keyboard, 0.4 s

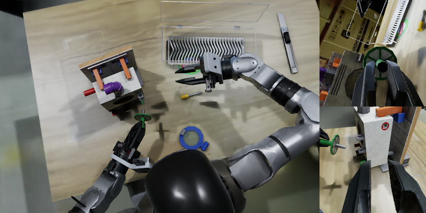R 51 778 209, -96 26 -7, -7 2 100, 18. L -45 816 86, 47 7 88, 36 89 -27, 11. Camera 931, 0 99 17, 100 0 0

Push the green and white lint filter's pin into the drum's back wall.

R> d1 f10 s9 e2 j2 L> a14 f2 w5 i5 q9 j4 x11
